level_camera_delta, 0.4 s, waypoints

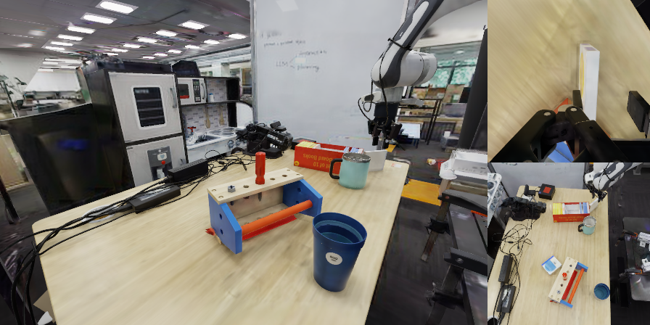R 551 223 798, 4 100 -3, 18 -4 -98, 49. Camera 342, -1 34 94, 100 1 0

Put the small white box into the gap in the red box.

R492495508503499505501
